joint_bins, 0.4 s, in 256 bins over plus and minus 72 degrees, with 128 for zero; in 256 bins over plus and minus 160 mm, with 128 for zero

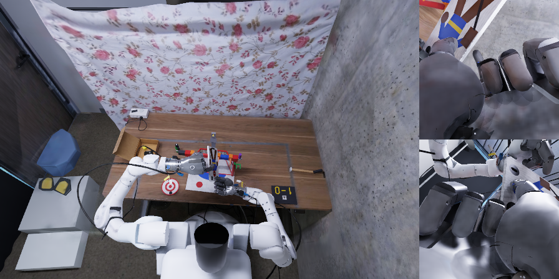R joints -68 -27 -6 -108 75 -53 51, 332 -13 312, -15 45 88, -2 -89 45, 5, tips -34 -154 230, -35 -167 230, -13 -139 139, 5 -144 129, 24 -149 124. L joints 44 57 -4 -135 62 -56 13, 367 21 390, 61 -47 -64, -7 -84 54, 30, tips -56 148 225, -56 188 225, -25 148 130, -6 152 122, 13 163 111. Camera -184 -19 1426, 56 3 -82, 3 -100 -1

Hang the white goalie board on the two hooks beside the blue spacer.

128 128 128 128 128 128 128 0 128 128 128 128 128 128 128 128 128 128 128 128 128 128 128 124 124 136 131 135 129 129 0 134 138 123 133 116 124 128 128 128 128 128 128 128 128 128
